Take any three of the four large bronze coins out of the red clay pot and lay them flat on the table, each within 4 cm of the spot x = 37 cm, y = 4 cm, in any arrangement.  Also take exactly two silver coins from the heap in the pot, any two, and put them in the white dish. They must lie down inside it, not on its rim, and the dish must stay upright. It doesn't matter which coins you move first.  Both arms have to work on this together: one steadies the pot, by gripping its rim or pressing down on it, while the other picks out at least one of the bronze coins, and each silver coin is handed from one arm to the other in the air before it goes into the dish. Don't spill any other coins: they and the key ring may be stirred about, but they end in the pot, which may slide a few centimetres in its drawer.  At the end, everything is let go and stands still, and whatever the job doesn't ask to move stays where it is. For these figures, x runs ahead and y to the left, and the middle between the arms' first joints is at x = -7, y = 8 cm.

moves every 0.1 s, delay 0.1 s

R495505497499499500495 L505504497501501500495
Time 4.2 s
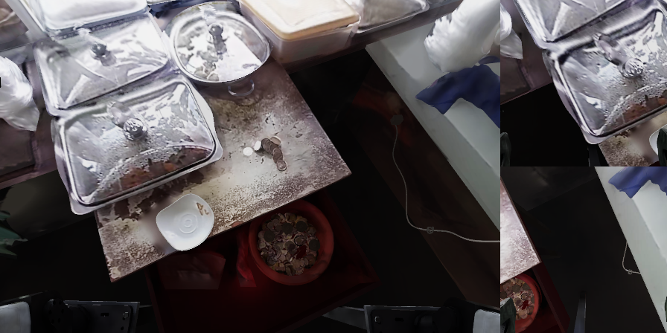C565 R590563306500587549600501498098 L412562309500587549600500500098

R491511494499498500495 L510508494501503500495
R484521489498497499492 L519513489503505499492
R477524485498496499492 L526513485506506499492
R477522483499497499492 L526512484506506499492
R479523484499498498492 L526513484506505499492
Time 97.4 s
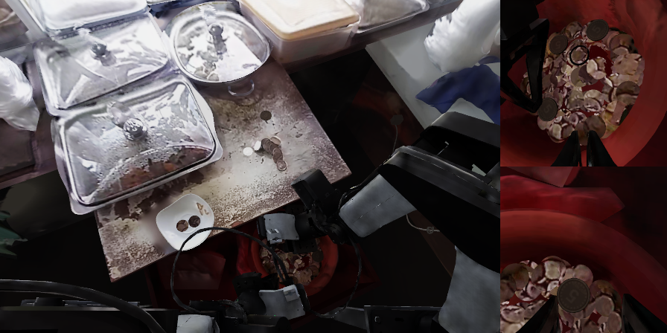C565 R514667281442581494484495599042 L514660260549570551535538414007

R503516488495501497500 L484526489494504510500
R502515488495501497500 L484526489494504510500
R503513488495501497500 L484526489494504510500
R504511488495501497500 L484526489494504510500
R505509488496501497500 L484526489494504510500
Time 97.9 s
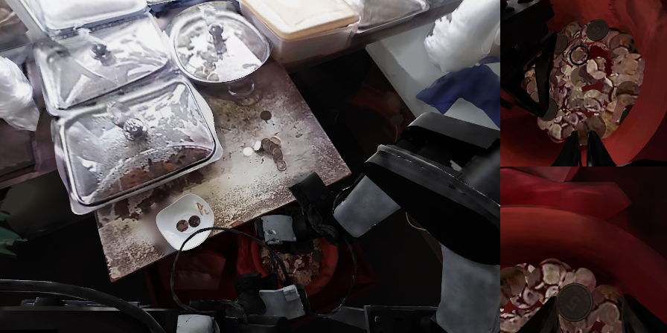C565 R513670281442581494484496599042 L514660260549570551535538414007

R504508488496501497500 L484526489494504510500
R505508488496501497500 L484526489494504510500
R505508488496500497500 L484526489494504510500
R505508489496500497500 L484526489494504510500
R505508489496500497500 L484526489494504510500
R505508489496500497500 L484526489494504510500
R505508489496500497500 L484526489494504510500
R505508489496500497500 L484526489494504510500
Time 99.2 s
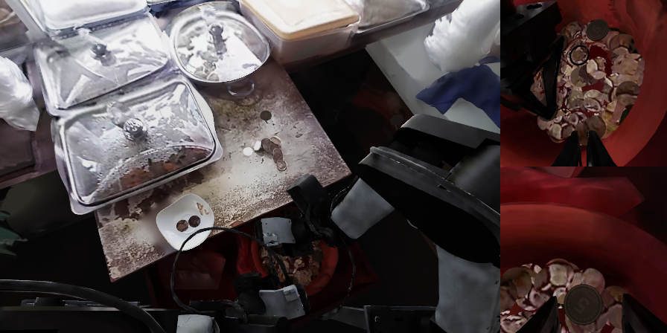C565 R513671279443582492484498599042 L514660260549570551535538414007

R504503495 L484526489494504510500
R504503495 L484526489494504510500
R504503495 L484526489494504510500
R504503495 L484526489494504510500
R504502495 L484526489494504510500
R504502495 L484526489494504510500
R504502495 L484526489494504510500
R504502495 L484526489494504510500
R504502495 L484526489494504510500
R502504496 L484526489494504510500
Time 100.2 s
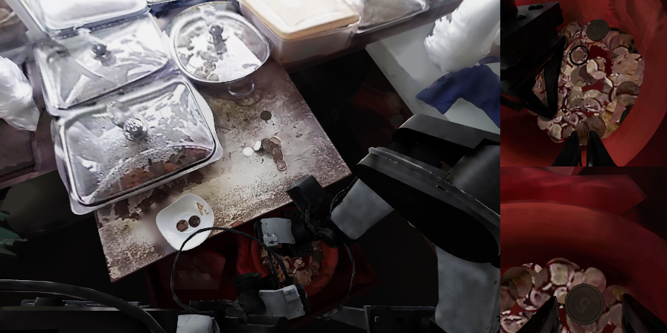C565 R513672279444582492485499599042 L514660260549570551535538414007

R500505498 L484526489494504510500
R499504500 L484526489494504510500
R498503502 L484526489494504510500
R497501503 L484526489494504510500
R497500503 L484526489494504510500
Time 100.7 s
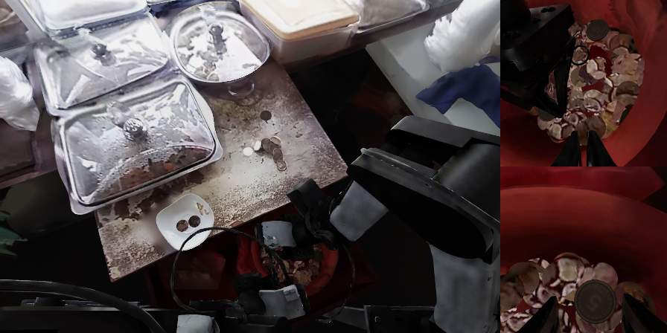C565 R514674277445583491485501599042 L514660260549570551535538414007

R496499504 L484526489494504510500
R496498504 L484526489494504510500
R496498504 L484526489494504510500
R497498504 L484526489494504510500
R497498504 L484526489494504510500
R497498504 L484526489494504510500
R497498504 L484526489494504510500
R497498504 L484526489494504510500
R497498504 L484526489494504510500
R497499504 L484526489494504510500
R497499504 L484526489494504510500
R498499503 L484526489494504510500
R499499502 L484526489494504510500
R499499502 L484526489494504510500
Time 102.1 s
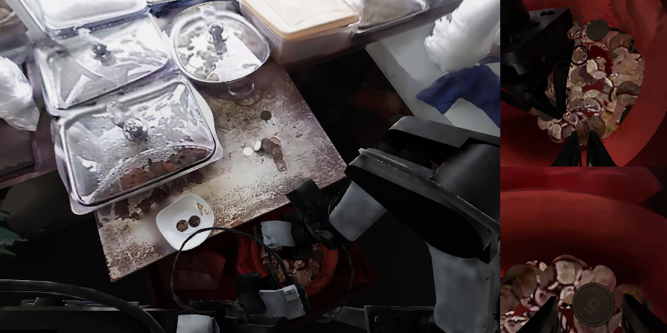C565 R513673278444582492485500599042 L514660260549570551535538414007

R499499502 L484526489494504510500
R499499502 L484526489494504510500
R499499502 L484526489494504510500
R499499502 L484526489494504510500
R499499502 L484526489494504510500
L484526489494504510500
L484526489494504510500
L484526489494504510500
R499503500 L484526489494504510500
R498506500 L484526489494504510500
R498508500 L484526489494504510500
R500508498 L484526489494504510500
R500505497 L484526489494504510500
R500503497 L484526489494504510500
R500502498 L484526489494504510500
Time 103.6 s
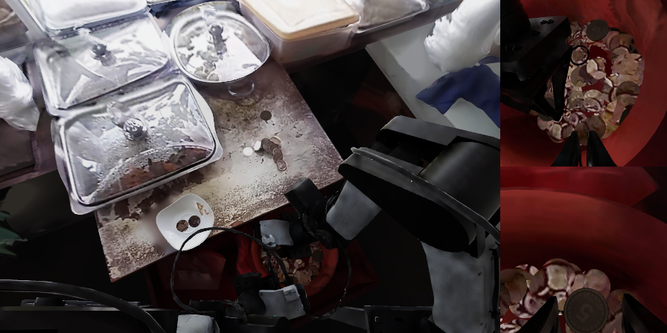C565 R513675279444582492485499599042 L514660260549570551535538414007

R500502497499500500495 L484526489494504510500
R500502497499500500495 L484526489494504510500
R500502497499500500492 L484526489494504510500
R501503497499500500492 L484526489494504510500
R501503497499500500492 L484526489494504510500
R501502496498500499492 L484526489494504510500
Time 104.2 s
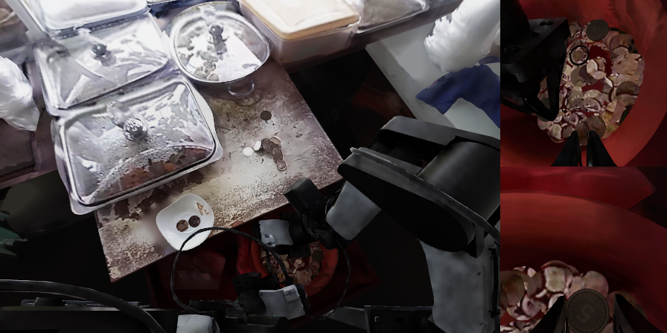C565 R512675279443582493485499599029 L514660260549570551535538414007

R501502496498500499495 L484526489494504510500
R501501497 L484526489494504510500
R501501497 L484526489494504510500
R501502496 L484526489494504510500
R501502496499500499507 L484526489494504510500
R501502496 L484526489494504510500
R501502496 L484526489494504510500
R502502497 L484526489494504510500
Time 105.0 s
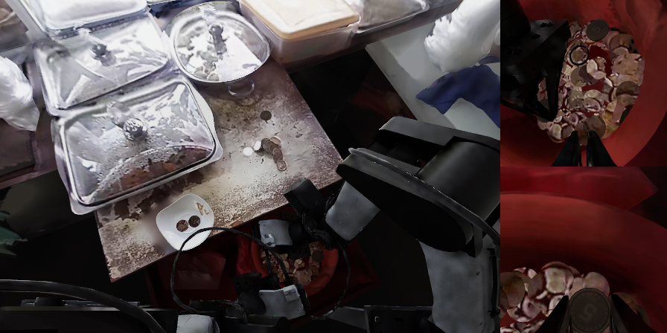C565 R512675279443582492485499599027 L514660260549570551535538414007

R502502497 L484526489494504510500
R502501497 L484526489494504510500
R502501497 L484526489494504510500
R502501497 L484526489494504510500
R502502497 L484526489494504510500
R502502497 L484526489494504510500
R502501497 L484526489494504510500
R502501497 L484526489494504510500
R502501497 L484526489494504510500
R502501498 L484526489494504510500
R502501498 L484526489494504510500
R502501498 L484526489494504510500
R502501498 L484526489494504510500
R502501498 L484526489494504510500
R502501498 L484526489494504510500
R502501498 L484526489494504510500
R502501498 L484526489494504510500
R501501498 L484526489494504510500
R501501498 L484526489494504510500
R501501498 L484526489494504510500
R501501498 L484526489494504510500
R501497499 L484526489494504510500
R501493499 L484526489494504510500
R504480501 L484526489494504510500
R506468502 L484526489494504510500
R510451508503500503500 L484526489494504510500
R512441513505500505500 L484526489494504510500
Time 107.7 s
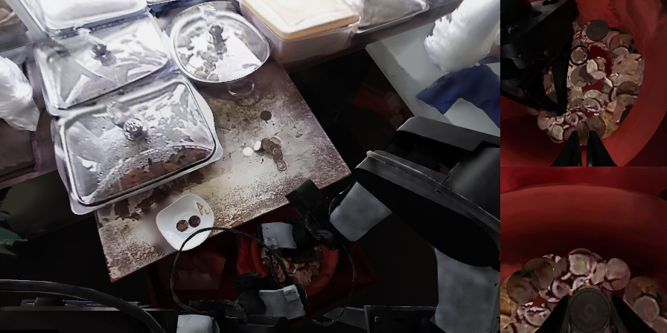C565 R516669275448585487486506599027 L514660260549570551535538414007

R513438515506502506500 L484526489494504510500
R510439514506503507500 L484526489494504510500
R504444514506509506500 L484526489494504510500
R500449516505514505500 L484526489494504510500
R498455517503521504500 L484526489494504510500
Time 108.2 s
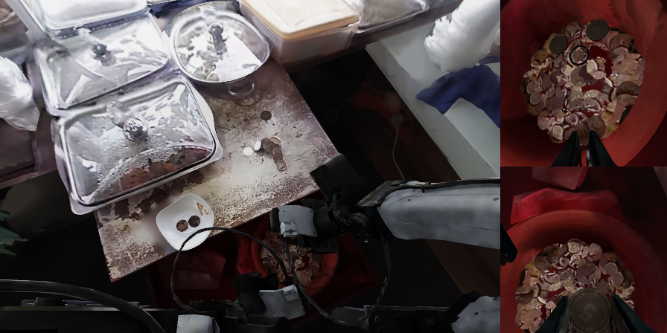C565 R521646279445583496494501600027 L514660260549570551535538414007

R498459519502525502500 L484526489494504510500
R497462523501528501500 L484526489494504510500
R495463525501529501500 L484526489494504510500
R492467535502530502500 L484526489494504510500
R490470542503530502500 L484526489494504510500
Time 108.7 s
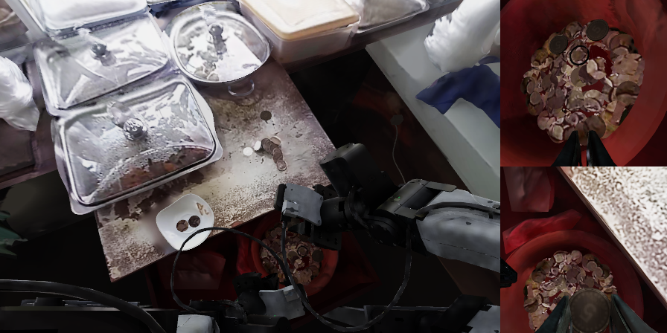C565 R521634285447584513525501597027 L514660260549570551535538414007

R490478546503530502500 L484526489494504510500
R489483548503530502500 L484526489494504510500
R490489549502530501500 L484526489494504510500
R490488550503530501500 L484526489494504510500
R490486551504530502500 L484526489494504510500
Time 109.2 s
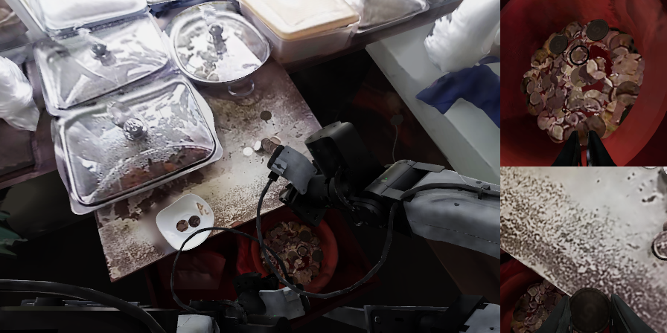C565 R517632300456585529557501582027 L514660260549570551535538414007

R490485552505530502500 L484526489494504510500
R490485552505530502500 L484526489494504510500
R490484551505530502500 L484526489494504510500
R491482549504530502500 L484526489494504510500
R493481548504530501500 L484526489494504510500
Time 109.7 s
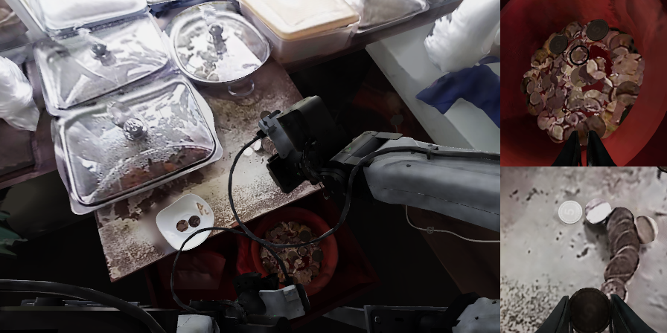C565 R513630316470585543582500558027 L514660260549570551535538414007

R493484549504526502500 L484526489494504510500
R492487550505523502500 L484526489494504510500
R493497546505516501500 L484526489494504510500
R496502541504511501500 L484526489494504510500
R498504535504508501500 L484526489494504510500
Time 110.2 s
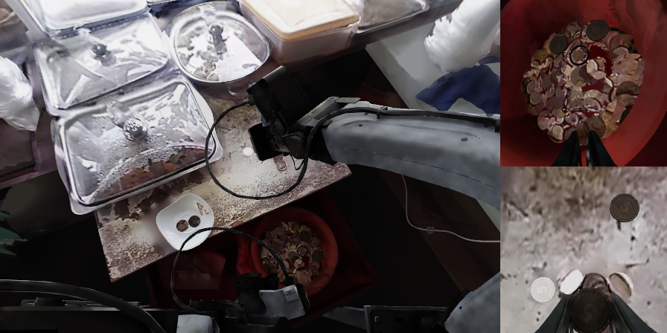C565 R509631331481585549593499538027 L514660260549570551535538414007

R500499530504506501500 L484526489494504510500
R499497527505504502500 L484526489494504510500
R498496525505503502500 L484526489494504510500
R498497523505503502500 L484526489494504510500
R499498521505502501500 L484526489494504510500
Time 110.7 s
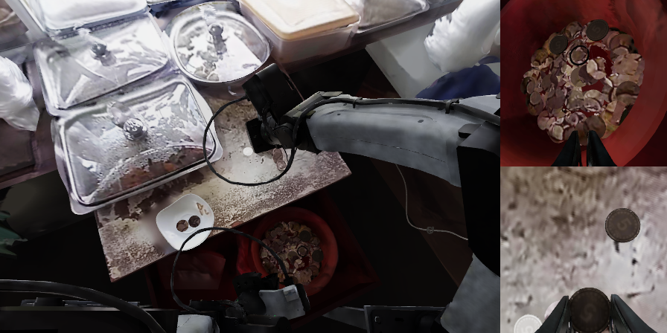C565 R508636336483585549594499535027 L514660260549570551535538414007

R499496520505502501500 L484526489494504510500
R499495520505502501500 L484526489494504510500
R499495520505502501500 L484526489494504510500
R500496520505502501500 L484526489494504510500
R501495518505502501500 L484526489494504510500
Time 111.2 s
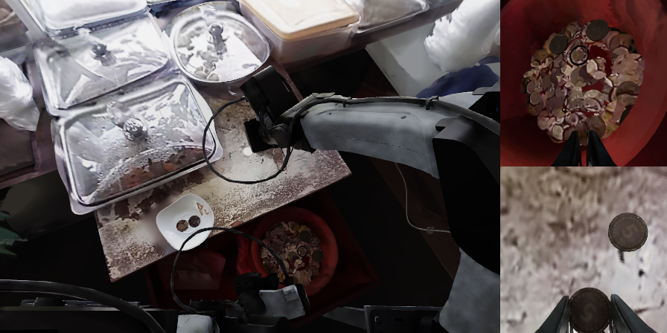C565 R507638338483585550594499534027 L514660260549570551535538414007

R501492517505502501500 L484526489494504510500
R501490516505502501500 L484526489494504510500
R501490516505502501500 L484526489494504510500
R501490516505502501500 L484526489494504510500
R501490516505502501500 L484526489494504510500
R501490516505502501500 L484526489494504510500
R501490516505502501500 L484526489494504510500
R501492512504501501500 L484526489494504510500
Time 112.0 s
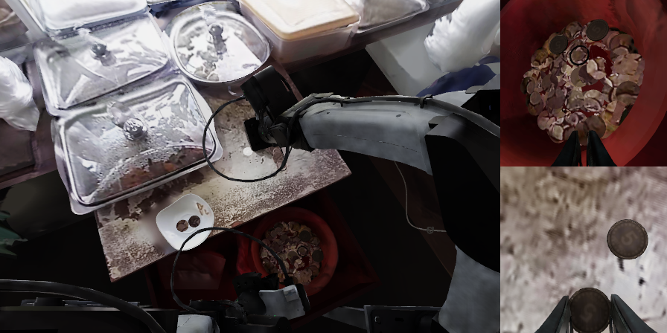C565 R508638340483584552594499533027 L514660260549570551535538414007

R501495507 L484526489494504510500
R501498502 L484526489494504510500
R500498501 L484526489494504510500
L484526489494504510500
L484526489494504510500
R500498502 L484526489494504510500
R500499501 L484526489494504510500
L484526489494504510500
L484526489494504510500
L484526489494504510500
L484526489494504510500
R500504502 L486522489494504509500
R500508503 L489518490495504508500
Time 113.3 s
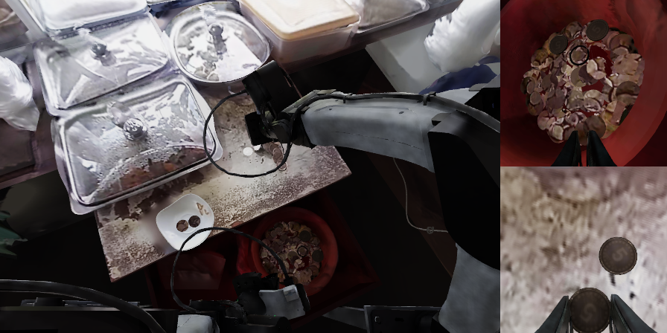C565 R508637342482582554595499533027 L514660260549570551535538414007

R500512503 L494508491496503505500
R501513502 L499498493497503503500
R500508501 L500484492497502501500
R500504501 L502469492498502499500
R500502500 L506467492498502496500
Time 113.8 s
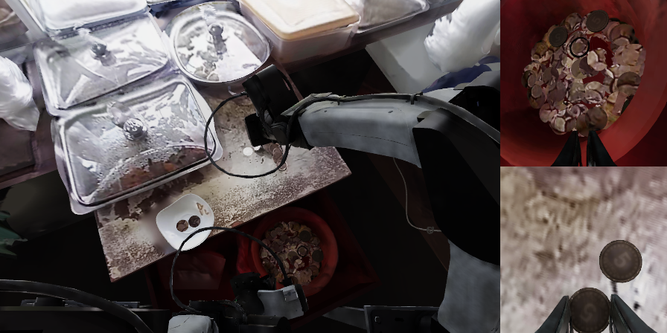C565 R508640343482582554595499533027 L511659259545573551532539414007

R500502500499500500514 L504459494497502492500
R500502500499500500510 L493458496496502493500
R500503500 L489460496496502493500
R500496499 L486461501495502491533
R500490499 L479465505495503492533
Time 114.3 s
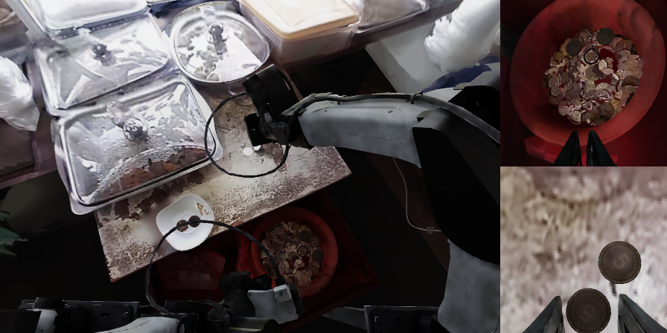C565 R508640343482582554595499533037 L508644259552571548534534412025

R500484498 L473467508494503493515
R500480497 L475467507494504492500
R500477496 L475468506493505491500
R500473495 L474470505493506491500
R498474497503501502500 L485480500495506494500
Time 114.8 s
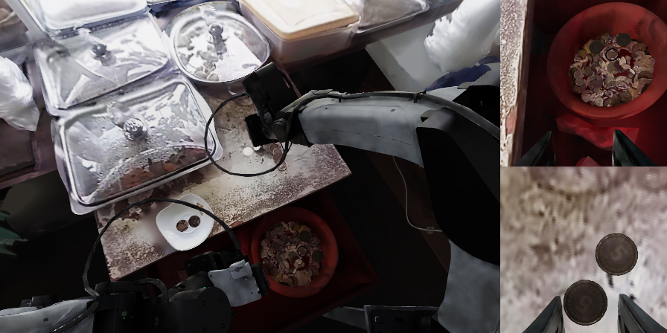C565 R509639342484584552595498533037 L494632265558569544538525411039

R501474489503503502500 L486480499495507493500
R505475480502506501500 L480479500494507494500
R509475472501508501500 L473472504494507492500
R505481476501506502500 L488476499496507492500
R508489470501510502505 L488478497495509492500
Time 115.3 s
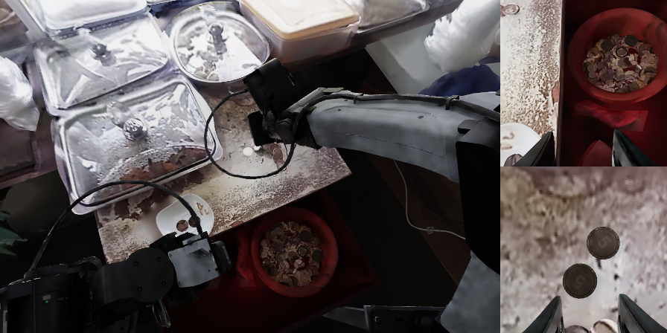C565 R510631338486582555596497528037 L484622270564565541540517410039

R514495461501513501505 L481479498494509493500
R515496453501516501500 L477470502494508490500
R510491467502514502500 L491472496497510490500
R512490469503516503500 L497469495498512489500
R518493463503517502500 L495465497498511489500
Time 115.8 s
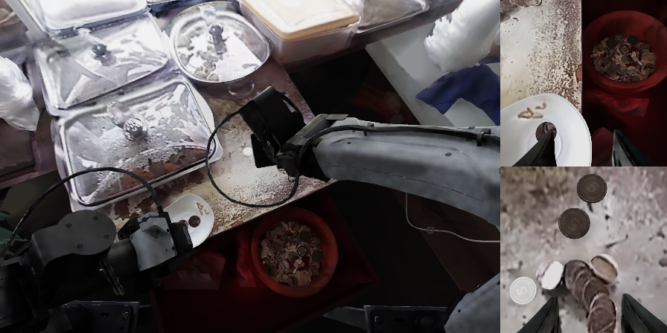C565 R514631326495582557599496515041 L473620272566567534540508409039

R521495454502519501500 L491459501499510488500
R516493464503516502500 L498461499501511488500
R517492466504517503500 L503465496503512489500
R520494462504518502500 L503469494503511490500
R522495455503520501500 L501470496503509491500
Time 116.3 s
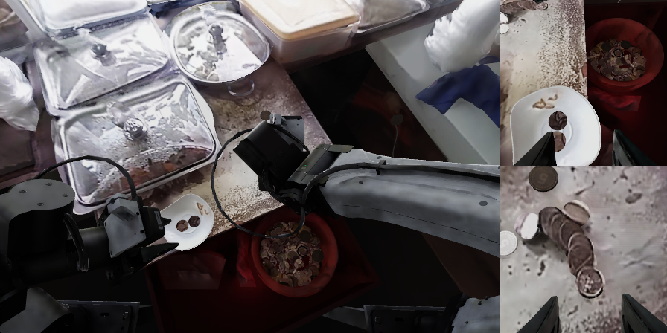C565 R519631310506582557600494498041 L467614274571564530539500408039

R517494466504517502500 L503472497504508492500
R517496468505519504500 L506475497504508493500
R520500465505520503500 L507479496503507494500
R522503458505521503500 L507481497503505495500
R520511462506523503500 L506482497503504495500
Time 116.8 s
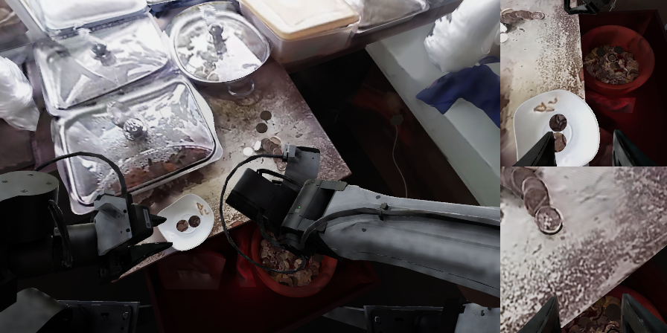C565 R524632295518581556597492479041 L466611274574561527535500406039

R519518467507524504500 L506482498502504496500
R518524471507524503500 L506482498503504496500
R521534474505522501500 L505482498503503496500
R520538479505521501500 L505483498502503496500
R520541482504519500500 L505483498502503496500
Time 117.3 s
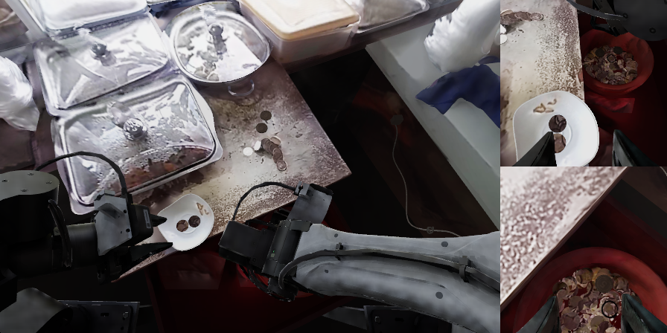C565 R528643284531579553589495455041 L466611274574561527535500406039

R515528487504514500500 L505483498503503496500
R515529490503511500500 L505482498503503496500
R514533494503509501500 L505483498502503496500
R518537493502508498500 L505483498502503496500
R521534495501506496500 L505482498503503496500
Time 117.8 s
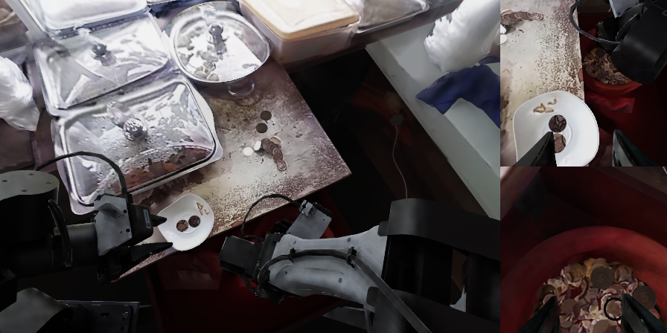C565 R530657282536578551582499443041 L466611274574561527535500406039

R518528499501504498500 L505482498503503496500
R517523501500502498500 L505483498503503496500
R519517500500502496500 L505483498502503496500
R518514499499501495500 L505483498502503496500
R516512498499500495500 L505483498503503496500
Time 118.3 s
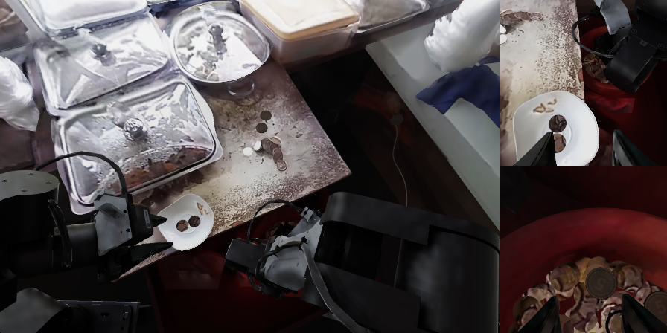C565 R531667283537578551580501441041 L466611274574561527535500406039

R515511499500499496500 L505483498503503496500
R515509498500499496500 L505483498502503496500
R516508498499499495500 L505483498502503496500
R516505498499500494500 L505483498503503496500
R516506498500500495500 L505483498503503496500
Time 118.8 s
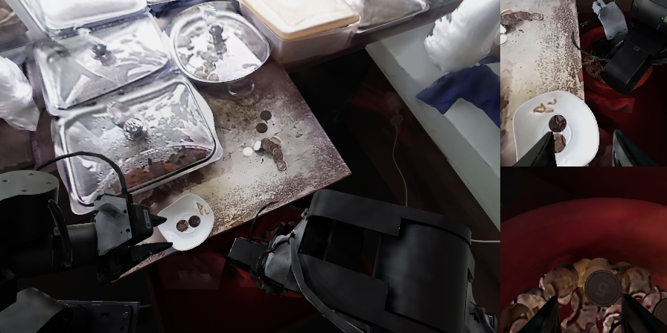C565 R532671284537578551580501441041 L466611274574561527535500406039

R513506498500499496500 L505483498502503496500
R512505498500499496500 L505483498502503496500
R514502497500499495500 L505483498503503496500
R513500497500500495500 L505483498503503496500
R513500498500500496500 L505483498502503496500
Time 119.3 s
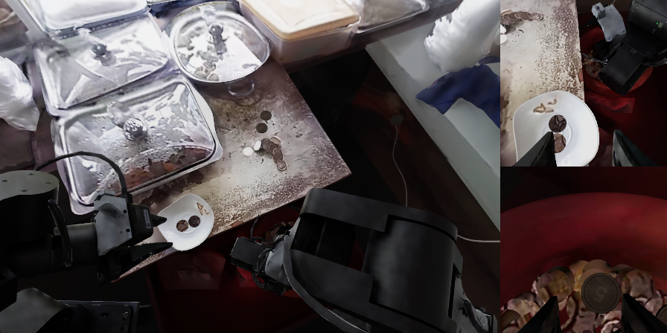C565 R533673284537578551581501441041 L466611274574561527535500406039

R512500498500500496500 L505483498502503496500
R513500497500500496500 L505483498503503496500
R512500497500499496500 L505483498503503496500
R512500497500499496500 L505483498502503496500
R512500497500500496500 L505483498502503496500
R513499497500500495500 L505482498503503496500
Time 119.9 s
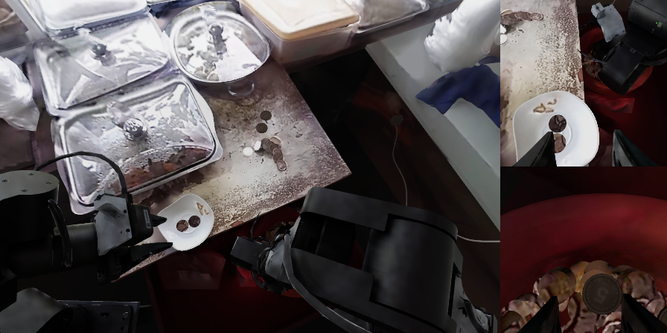C565 R532673284536578551581501441041 L466611274574561527535500406039

R513500497500500496500 L505482498503503496500
R512500497500500496500 L505483498503503496500
R513499497500500496500 L505483498503503496500
R512499497500500496500 L505483498502503496500
R512500497500500496500 L505483498502503496500
R512500497500500496500 L505483498502503496500
R512500497500500496500 L505483498503503496500
R512499497500500496500 L505483498503503496500
R512499497500500496500 L505485498502503496500
R511500497500500496500 L504486498502503496500
R511500497500500496500 L504487498502503497500
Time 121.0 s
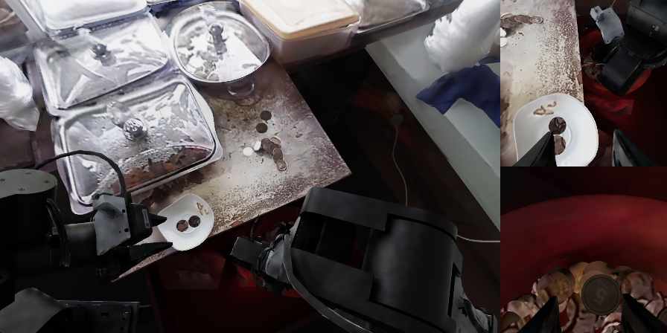C565 R533673284537578551581501441041 L467610274575560527534499406039

R511500497500500497500 L504488498502502497500
R510499497500500497500 L503488499502502497500
R510499497500500497500 L503488499502502497500
R509499498 L503488499502502497500
R509499498 L503489499502502497500
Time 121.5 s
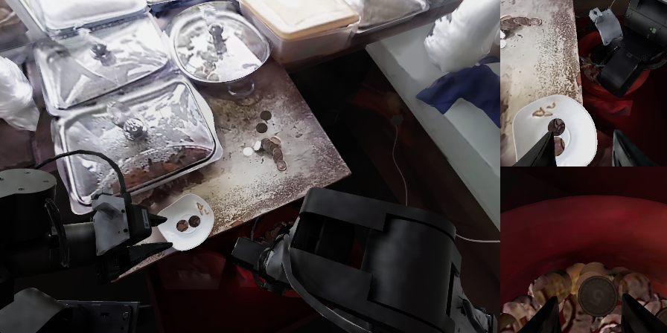C565 R533673284537578551581500441041 L467610274575560526534499406039

R506499500 L503489499502502497500
R504500501 L503491499502502498500
R502500502501500499500 L502491499
R501501502 L502492499
R502501502 L502492499
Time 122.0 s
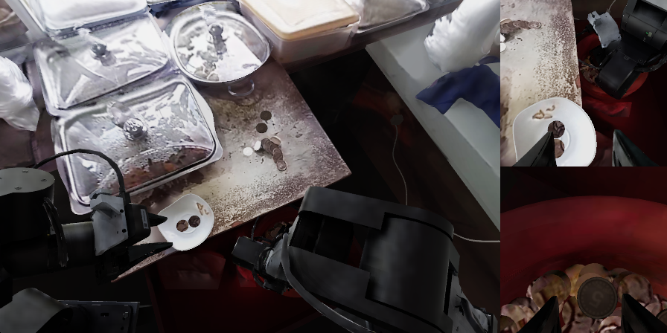C565 R534673284538578550580500441041 L467609274576560526533500406039

R505502501501499498500 L502493499
R508502500500499497500 L502493499
R508501499500499497500 L502493499
R508501499 L502493499
R507500499 L502493499
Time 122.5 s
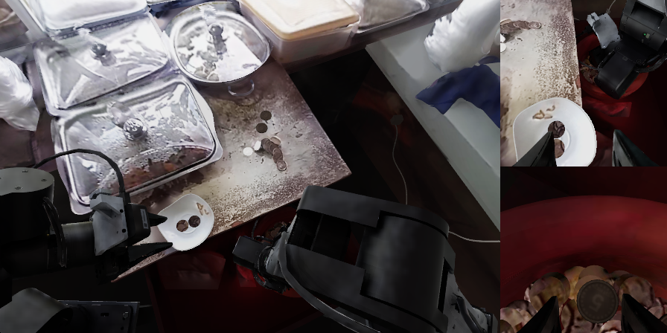C565 R534674285538578551581499441041 L467608274576559526533500406039

R508500498 L502493499
R508500498 L502495499
R508500498 L501498499
R508500498
R508500498
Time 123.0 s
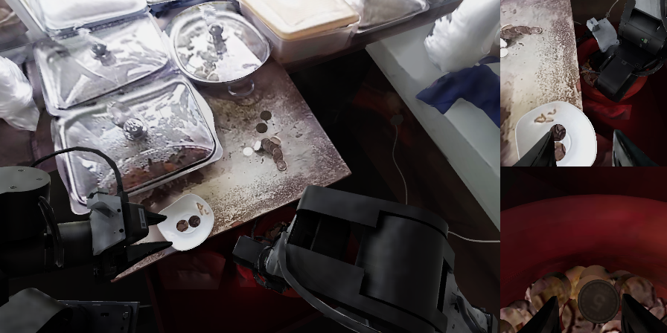C565 R534674285538578551581499441041 L468607274577558526532500405039

R507499499
R504499499
R502499500
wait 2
R502503500
R502505501
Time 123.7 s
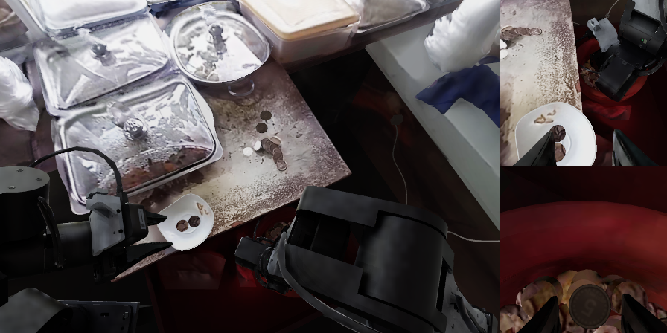C565 R535674284539577551581498441041 L468607274577558526532501405039

R502507502
R502505501
R500502501
R499502500
R499502500
